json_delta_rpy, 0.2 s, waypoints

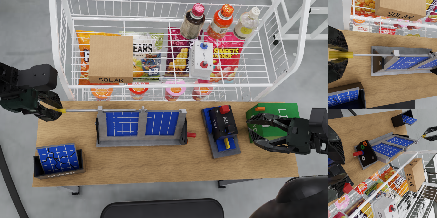R 329 -165 100, 32 72 -62, 91 -42 -1, 30. L 395 372 57, 0 -43 -90, -100 0 0, 13. Camera 133 204 854, 31 -15 -94, -5 -99 14

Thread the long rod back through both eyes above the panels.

{"right": {"position": {"x": 0.2, "y": -0.1, "z": -0.1}}, "left": {"position": {"x": 0.2, "y": -3.2, "z": 1.0}, "rotation": {"roll": -0.1, "pitch": 0.0, "yaw": -0.2}, "grip": 0.00}}
